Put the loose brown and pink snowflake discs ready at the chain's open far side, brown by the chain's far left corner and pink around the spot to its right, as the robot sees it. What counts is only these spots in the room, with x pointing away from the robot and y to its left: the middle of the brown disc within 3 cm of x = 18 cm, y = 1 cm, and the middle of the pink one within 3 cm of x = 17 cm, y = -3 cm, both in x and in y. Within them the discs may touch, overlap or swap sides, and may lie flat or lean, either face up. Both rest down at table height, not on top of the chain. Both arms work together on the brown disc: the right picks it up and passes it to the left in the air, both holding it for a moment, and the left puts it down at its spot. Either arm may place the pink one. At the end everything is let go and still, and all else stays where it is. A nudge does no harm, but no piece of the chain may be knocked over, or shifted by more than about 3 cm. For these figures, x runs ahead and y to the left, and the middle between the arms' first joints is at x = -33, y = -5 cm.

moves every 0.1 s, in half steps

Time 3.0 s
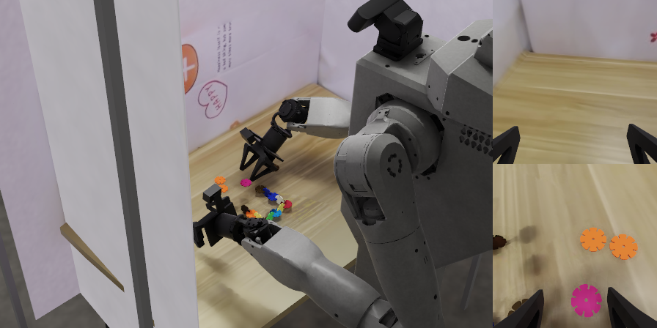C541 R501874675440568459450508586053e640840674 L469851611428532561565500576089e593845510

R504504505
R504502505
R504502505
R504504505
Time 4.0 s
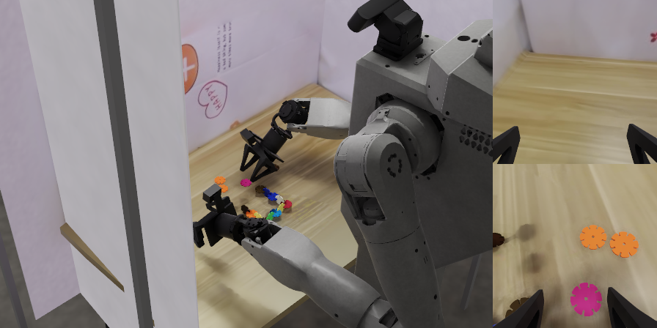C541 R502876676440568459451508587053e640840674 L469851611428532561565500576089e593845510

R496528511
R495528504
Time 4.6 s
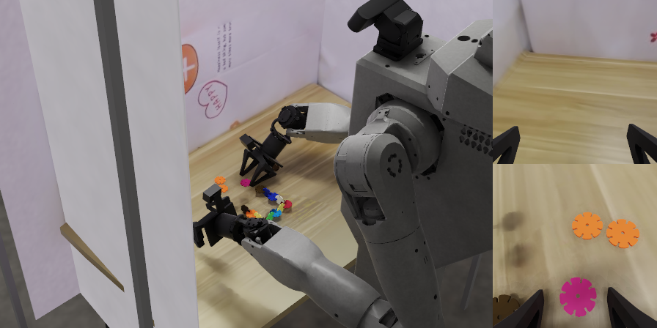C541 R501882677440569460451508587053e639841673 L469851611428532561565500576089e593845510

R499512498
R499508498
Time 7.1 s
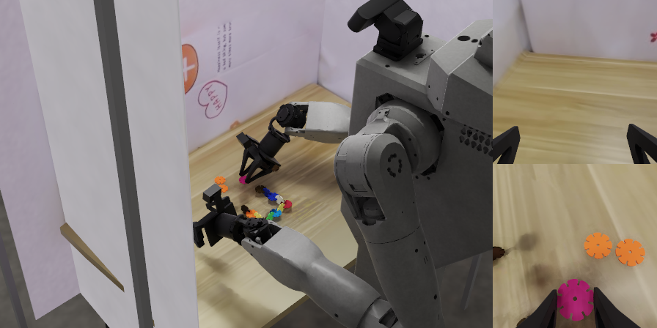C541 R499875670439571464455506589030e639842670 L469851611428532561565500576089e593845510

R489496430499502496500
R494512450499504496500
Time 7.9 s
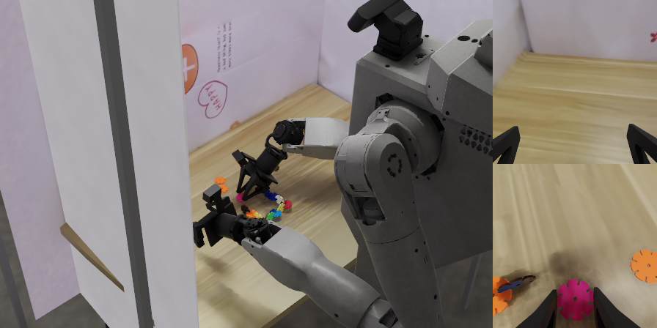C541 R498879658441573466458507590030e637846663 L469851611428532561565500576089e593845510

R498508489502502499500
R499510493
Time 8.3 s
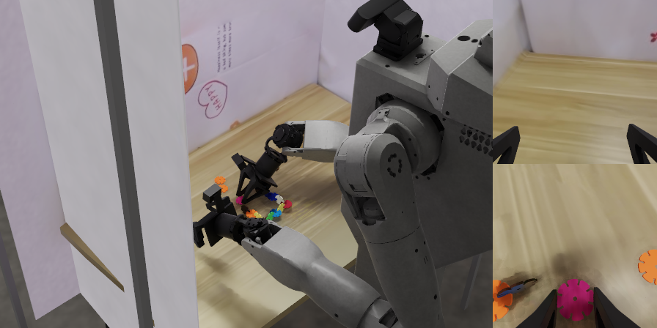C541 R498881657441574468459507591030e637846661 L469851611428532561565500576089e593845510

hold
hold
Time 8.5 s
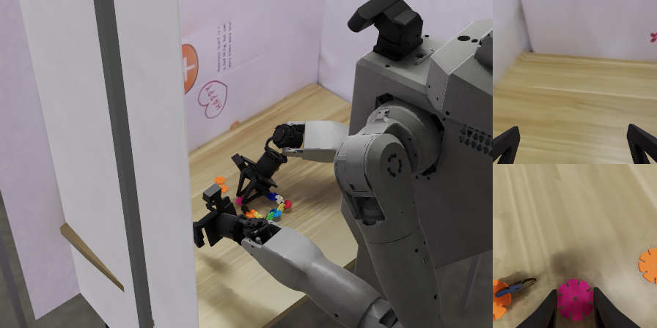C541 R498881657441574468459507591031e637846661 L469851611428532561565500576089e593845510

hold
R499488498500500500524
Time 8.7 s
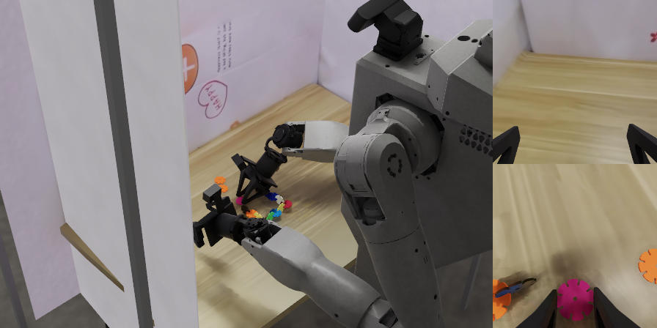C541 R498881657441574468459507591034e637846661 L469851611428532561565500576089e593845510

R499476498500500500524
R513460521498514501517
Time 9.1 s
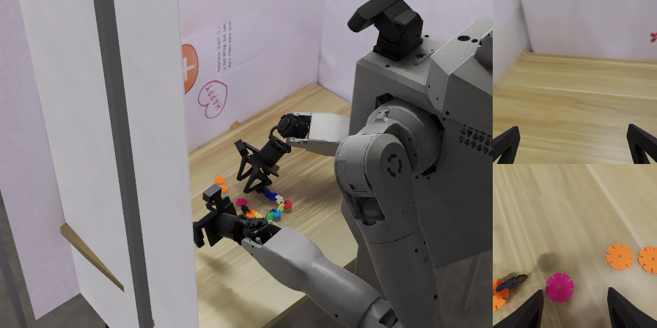C541 R499872664435572476471505595054e640847659 L469851611428532561565500576089e593845510

R545482546496520501500
R544494541497516500500
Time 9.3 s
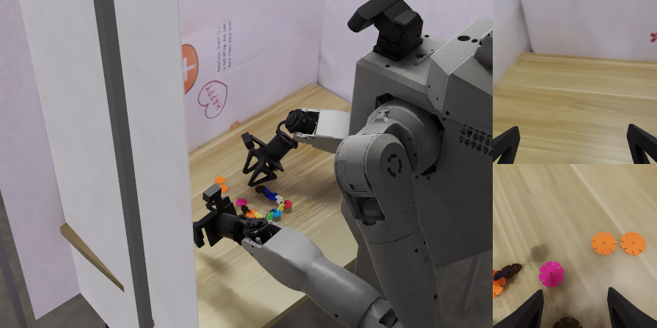C541 R503871668433572479477506597054e644848656 L469851611428532561565500576089e593845510

R543494550498516501500
R543492558498516501500
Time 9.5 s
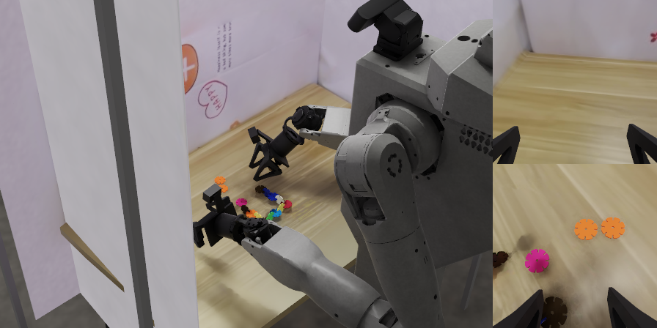C541 R507870674432571483482507598054e647847655 L469851611428532561565500576089e593845510

R540496553498516501500
R541500554498516501500
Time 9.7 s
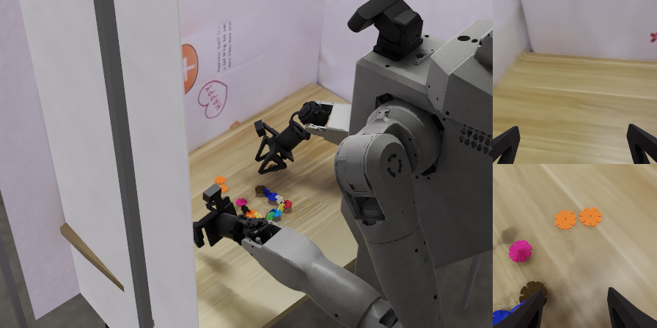C541 R511870680431571487489506599054e651847654 L469851611428532561565500576089e593845510

R541502554498518501500
R539504551498516501500
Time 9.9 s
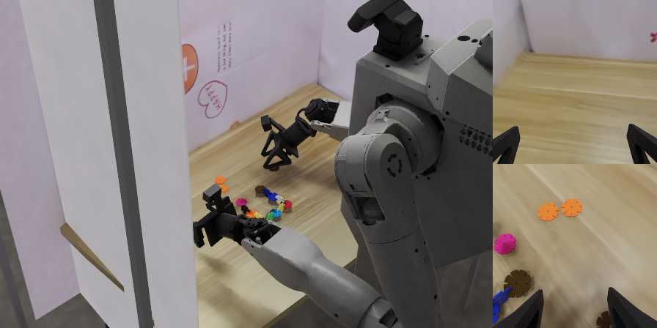C541 R515870686430571492495506600054e653847652 L469851611428532561565500576089e593845510

R534510542498518501500
R525514532497518503500
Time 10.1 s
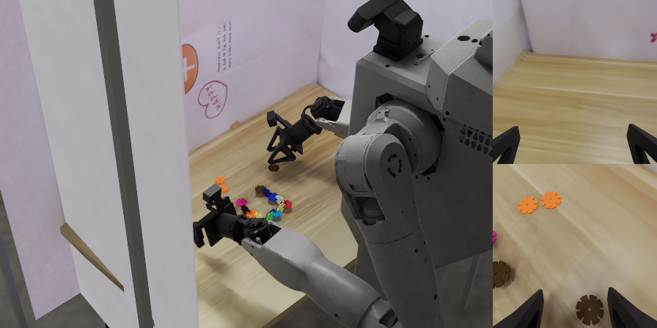C541 R518871692429570497502506600054e655847650 L469851611428532561565500576089e593845510

R518516521497518503500
R512512511497514503500
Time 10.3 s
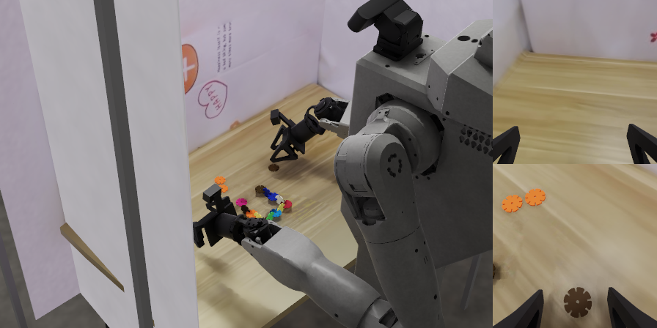C541 R520872694428570501507506600054e656848647 L469851611428532561565500576089e593845510

R510508505497508503500e507502486
R504512502e508498501
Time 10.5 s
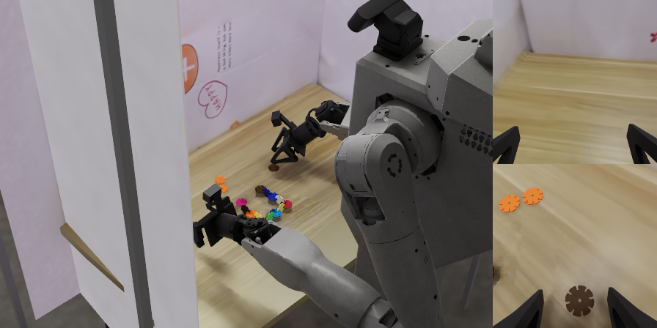C541 R520873694428569502510508599054e656849645 L469851611428532561565500576089e593845510

R500514500
R501516502
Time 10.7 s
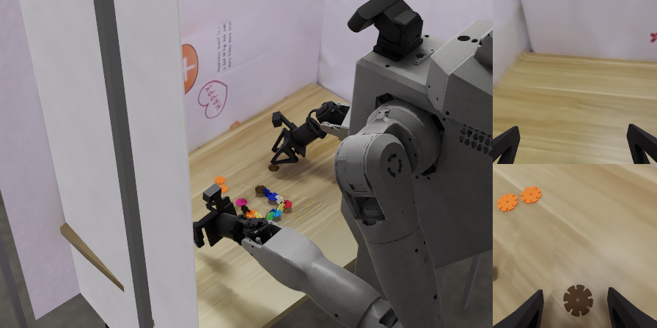C541 R521874694427569502510508599054e656849645 L469851611428532561565500576089e593845510

R500516500
R500514500
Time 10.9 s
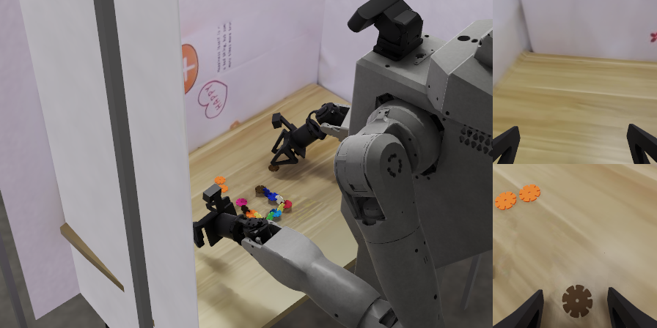C541 R520875695427569502510508599054e656849645 L469851611428532561565500576089e593845510

R500514500
R500508500
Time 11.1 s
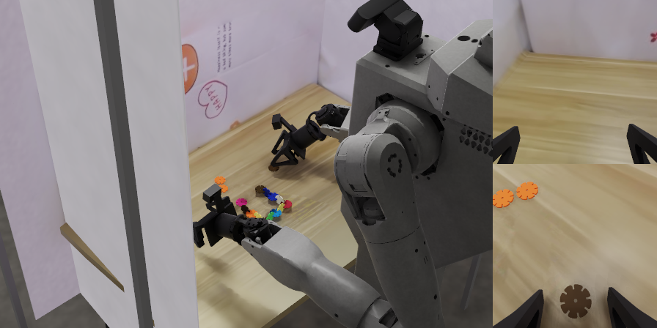C541 R520876695427569502510508599054e657849645 L469851611428532561565500576089e593845510

R500504497
hold
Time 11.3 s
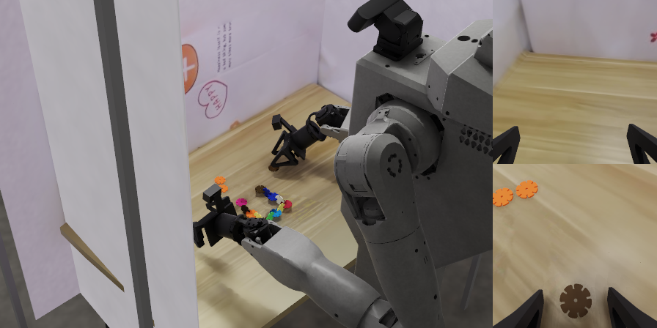C541 R521877695427569502510508599054e657849645 L469851611428532561565500576089e593845510

hold
R502514496
R502522493
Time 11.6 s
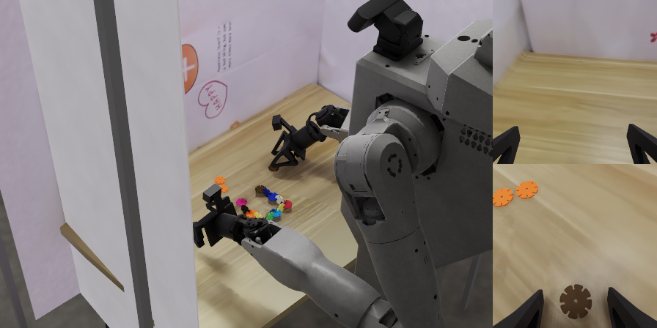C541 R521877695427568502510507599054e657849645 L469851611428532561565500576089e593845510

R506526492
R505524493
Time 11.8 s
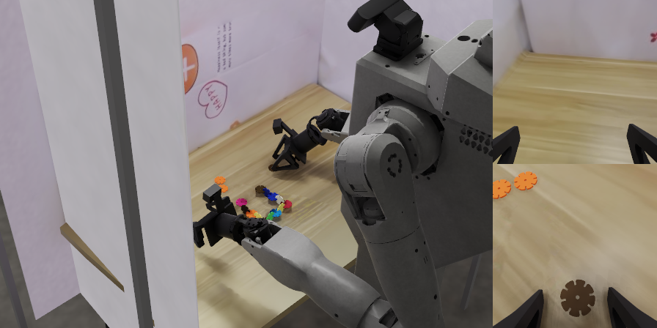C541 R521880694427569502510508599054e657849644 L469851611428532561565500576089e593845510

R500518497
R499516498
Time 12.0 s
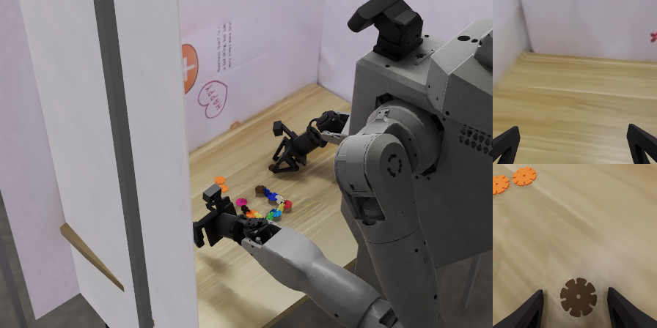C541 R521882694427569502510508599054e657849644 L469851611428532561565500576089e593845510

R500512500
R500510500
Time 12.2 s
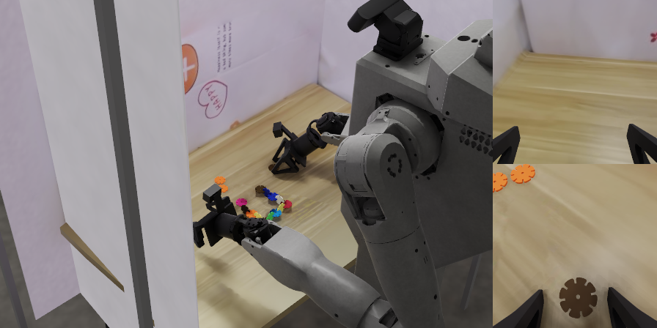C541 R521883694427569502510508599054e657849644 L469851611428532561565500576089e593845510

R500510500
R500512500e504498507
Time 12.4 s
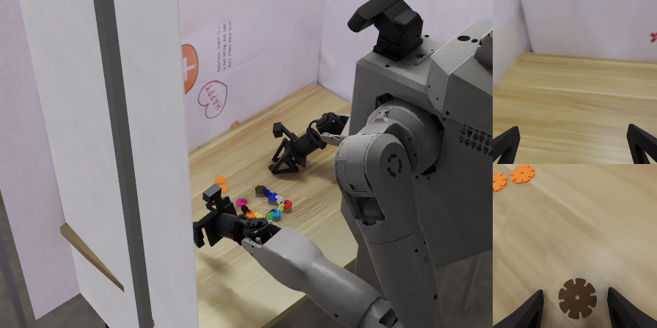C541 R521883694427568502510507599054e657849644 L469851611428532561565500576089e593845510

R502516499e505496509
R502514499
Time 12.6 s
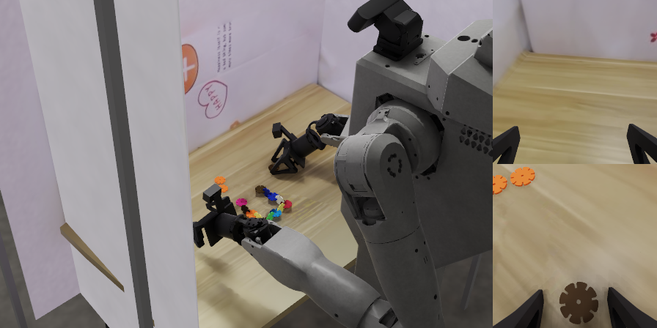C541 R520883694426568502510507599054e657849644 L469851611428532561565500576089e593845510

R500500500500500500500
R500500500
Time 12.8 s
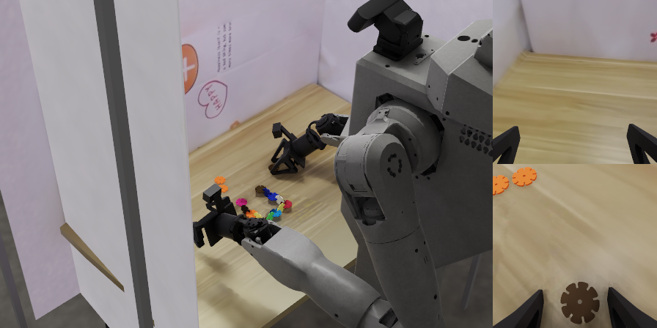C541 R520883694426567502509508599054e657849644 L469851611428532561565500576089e593845510

hold
R502504499
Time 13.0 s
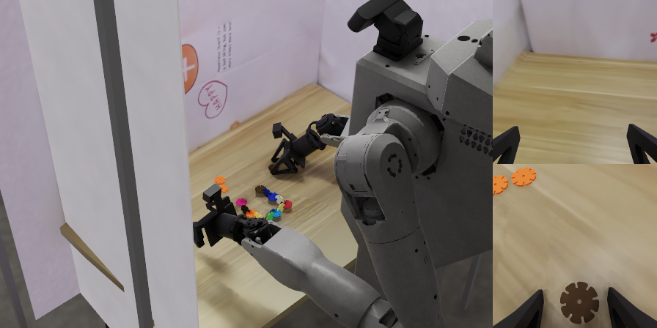C541 R520883694426567502510507599054e657849643 L469851611428532561565500576089e593845510

hold
hold
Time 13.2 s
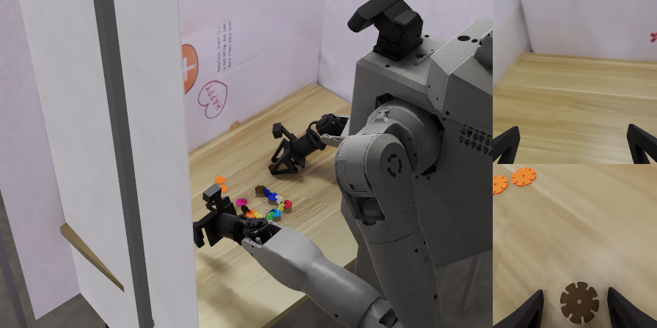C541 R520883694426567502510507599054e657849643 L469851611428532561565500576089e593845510

R502502499499500498473 L500500500500500500462
R500502500499500498473 L500500500500500500462
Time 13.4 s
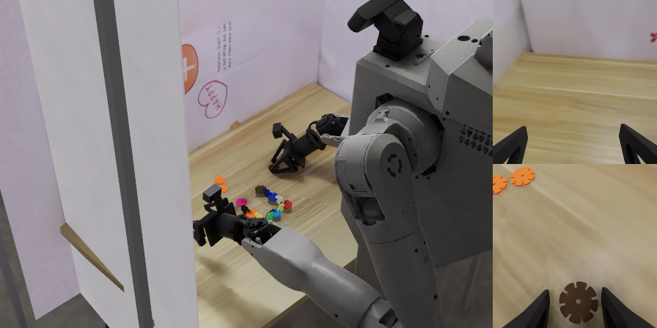C541 R520883694426567502510507599037e657849643 L469851611428532561565500576066e593845510

R500500500499500498484 L500500500500500500475
hold
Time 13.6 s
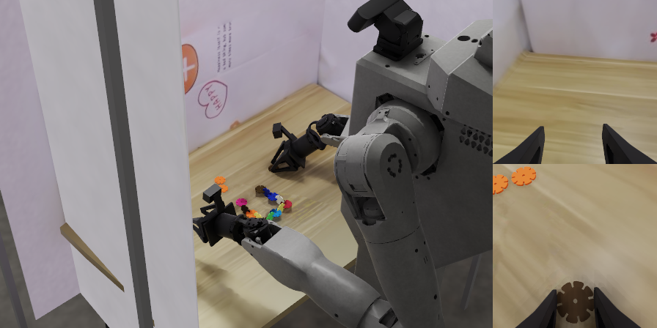C541 R520883694426567502510507599031e657849643 L469851611428532561565500576049e593845510

hold
hold
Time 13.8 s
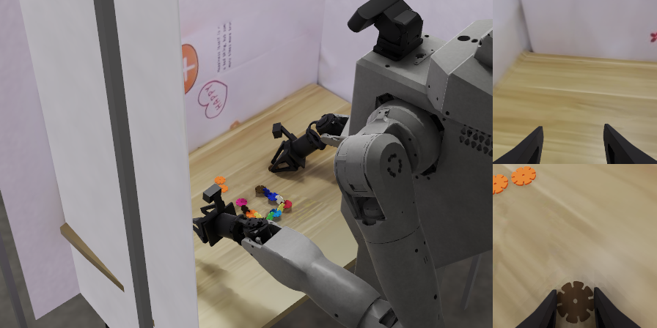C541 R520883694426568502510507599031e657849643 L469851611428532561565500576050e593845510

R500500500500500500507
hold
R499476496490496506500 L505488512507512508500
R496450493478494511500 L508478522513524515500
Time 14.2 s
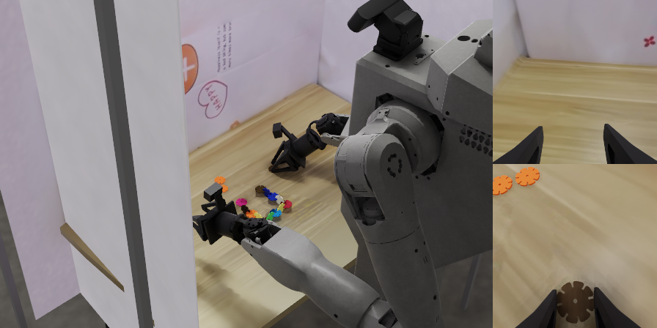C541 R521881692426567497508513599031e657849644 L469849613430527566569499573050e592845509

R492436491472494516500 L509476526514530519500
R488436489472494519500 L510484523513530521500
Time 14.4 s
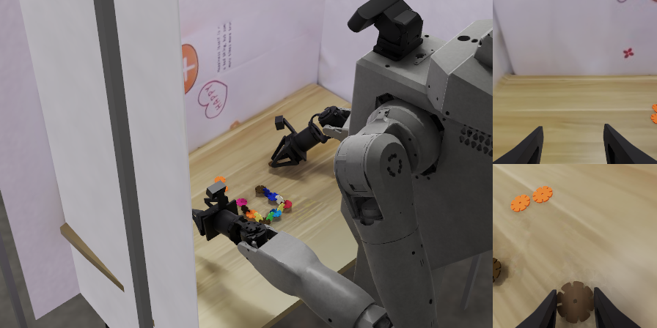C541 R520876692422562490505523597031e657849644 L471846616436518575576501565050e588845504

R484442479470492521500 L514484528514530519500
R483446478469492519500 L515484529514530519500
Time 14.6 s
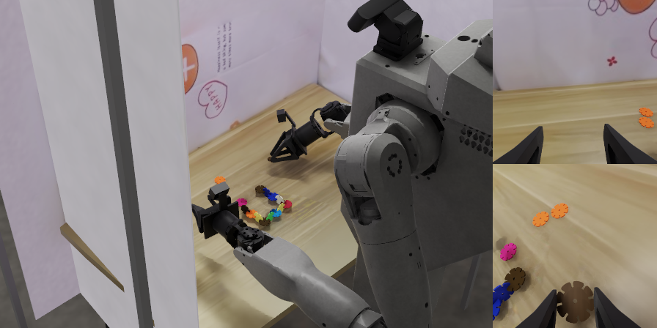C541 R519870690419555481501533594031e656849644 L472845618444510582582503556050e584844501

R481446472469492519500e489500509 L515484532514530519500
R478446471469492519500e489500509 L516482534514530519500
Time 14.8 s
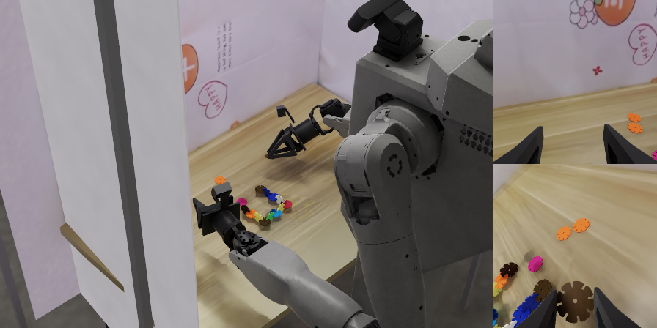C541 R517864686416546472495545589031e655849645 L474843621452502588588506548050e580844499

R481448472470492518500 L517482535514530519500
R481452469470492518500 L517484535514528519500
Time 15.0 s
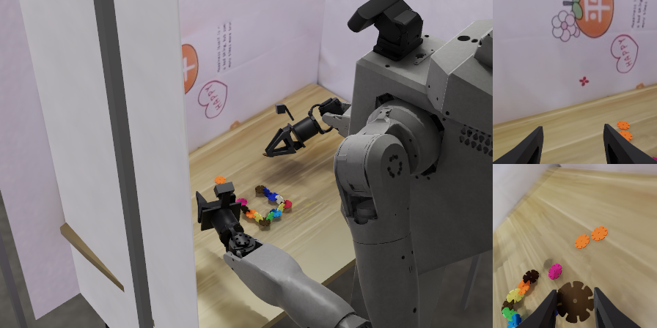C541 R516860684415539465490553584031e653849645 L477841625462495592592510539050e575845498

R478450469469494519500 L519486537514530519500
R474450461467494520500e483504496 L519486537517530520500
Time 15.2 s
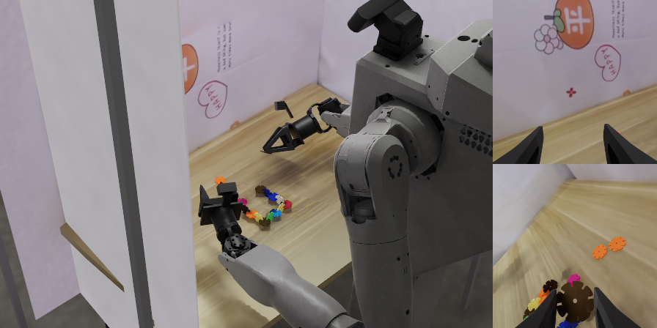C541 R513855680413529459484562577031e651850643 L480840629473487595595514529050e570846499

R476452460469492519500e487502500 L520488535517530520500
R479454463470492518500 L519488537514528519500
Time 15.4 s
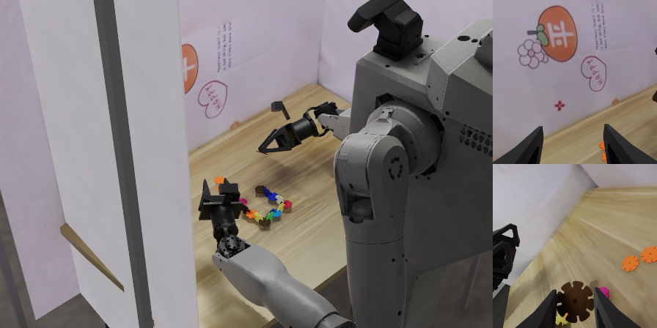C541 R511851675413518453478569569031e650851642 L482839632484480597596519520050e565846500

R479456473470494518500 L521488537514528519500
R474452464467494520500e481504493 L521486537516530521500
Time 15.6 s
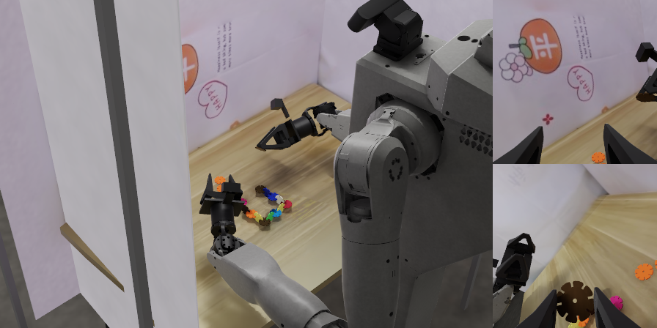C541 R510846673413508451472574561031e648851641 L485838636496474597596525511050e560847502

R475454456467492520500e486502499 L521488537517530520500
R479458463470492518500 L519488537517530520500
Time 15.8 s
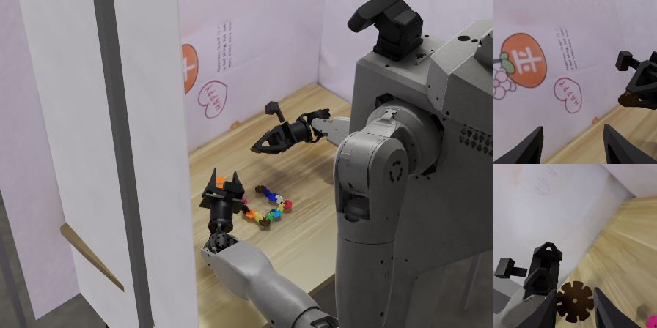C541 R507842667415496447465579550031e646852640 L489837639508469595595531502050e554848505

R484462479472494516500 L519486537517528520500
R481460472469494519500e483502496 L519486537516528521500
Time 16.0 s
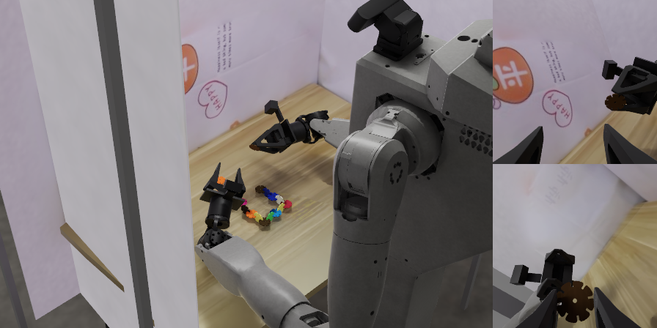C541 R506839666417486446460582541031e644852639 L491836643520464591593537494050e549849509

R480458465467494520500e487502500 L520486535516528521500
R485466473472494516500 L518488532514526519500
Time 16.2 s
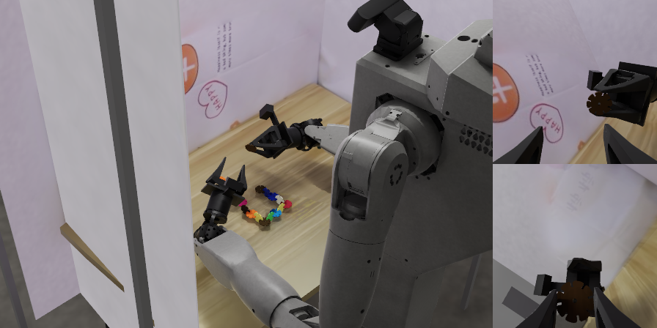C541 R504835660420475446453583530031e643852639 L495835646532461587589544487050e543849512

R493478495484498512500 L506490522510516512500
R493478495485498510500e497498515 L504490517508514509500e486506539
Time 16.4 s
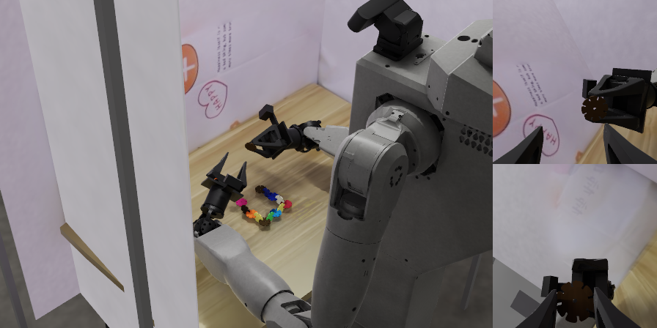C541 R503833660421469447451583525031e642852639 L496834648539460583586549483050e539849516

R492478491485498510500e504496523 L509492513508514509500e496508541
R495482491487496509500 L510494518509512508500
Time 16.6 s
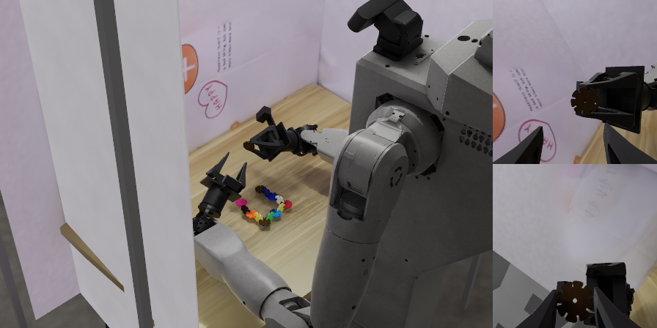C541 R503831658424463447447583519031e642852640 L496834649544460580583551480050e539850519

R498488504490500506500 L511492519508510506500
R497488500491500505500 L506492513505508506500
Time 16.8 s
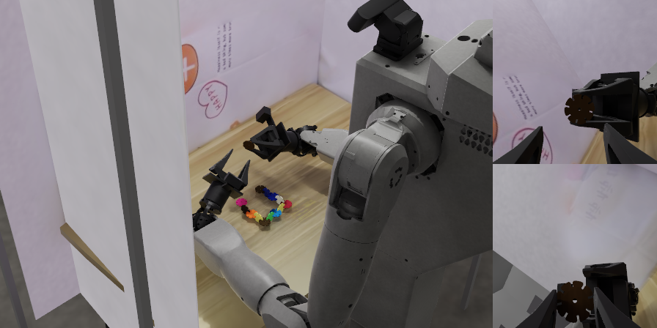C541 R503831659424461448446583517031e642852640 L498834650548459578581554478050e537850522

R497486497491498508500e507494526 L504492510505508506500e505506536
R498484494489498509500e508492533 L506494510505510506500e510508542
